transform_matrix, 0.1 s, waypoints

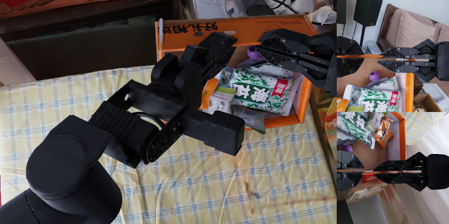R 431 -164 215, 55 77 -32, 55 -5 84, 6. L 437 -104 214, 59 -69 -42, -55 4 -83, 6. Camera 150 32 915, 26 -4 -96, -15 -99 0
right matrix: -0.630 0.548 0.550 0.431 0.634 -0.045 0.772 -0.164 0.448 0.835 -0.319 0.215; gripper: 0.006
left matrix: -0.593 -0.552 0.586 0.437 -0.721 0.042 -0.691 -0.104 0.357 -0.833 -0.423 0.214; gripper: 0.006

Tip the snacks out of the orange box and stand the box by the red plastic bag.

right matrix: -0.715 0.341 0.611 0.400 0.641 -0.031 0.767 -0.162 0.281 0.939 -0.197 0.219; gripper: 0.000
left matrix: -0.667 -0.343 0.661 0.404 -0.712 0.033 -0.701 -0.103 0.219 -0.939 -0.266 0.217; gripper: 0.000
